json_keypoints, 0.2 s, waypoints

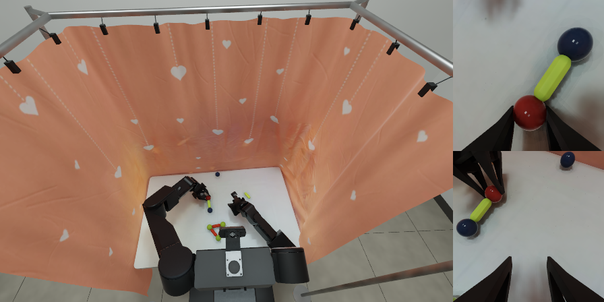R 409 -16 72, 56 52 -64, 63 -77 -7, 38. L 476 141 26, -22 -60 -77, -65 68 -34, 33. Camera -117 26 1252, 63 -2 -78, -3 -100 -1
{"right": {"points": [341.5, -78.2, 149.2, 390.5, 6.6, 74.2, 426.9, -37.7, 69.9]}, "left": {"points": [502.3, 212.7, 119.2, 458.7, 159.2, 17.5, 493.1, 123.1, 35.5]}}

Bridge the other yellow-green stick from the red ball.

{"right": {"points": [351.5, -89.3, 148.3, 401.8, -6.1, 72.3, 437.8, -50.7, 69.0]}, "left": {"points": [502.4, 212.6, 119.2, 461.1, 156.9, 18.6, 491.0, 125.5, 34.3]}}
